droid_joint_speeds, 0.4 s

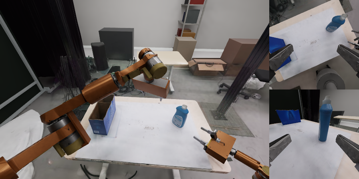R joints 133 -79 -53 -80 91 61 -87, 763 -392 110, 75 65 -14, 65 -76 -1, 84. L joints -34 104 -38 -50 -41 93 -39, 834 -100 336, 36 -21 -91, -49 -87 1, 84. Base. Camera 367 -1 726, 80 -1 -60, -1 -100 1

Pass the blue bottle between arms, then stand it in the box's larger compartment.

[0.00, 0.00, 0.00, 0.00, 0.00, 0.00, 0.00, 0.00, 0.00, 0.00, 0.00, 0.00, 0.00, 0.00, 0.00, 0.00, 0.049, -0.008, 0.008]
